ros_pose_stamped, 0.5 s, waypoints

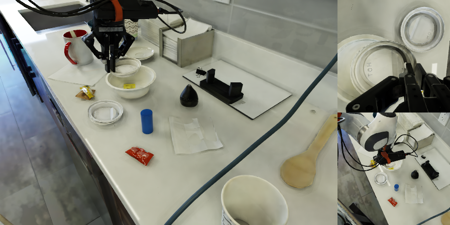R 454 -11 121, -14 6 -99, -89 44 15, 11. Camera 64 -426 406, 67 40 -63, 51 -86 -1
pose: {position: {x: 0.4543, y: -0.0109, z: 0.1206}, orientation: {x: 0.526, y: -0.847, z: -0.063, w: 0.041}}
gripper: {position: 0.0110}

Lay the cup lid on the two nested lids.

pose: {position: {x: 0.3627, y: -0.0120, z: 0.1161}, orientation: {x: 0.529, y: -0.840, z: -0.111, w: 0.041}}
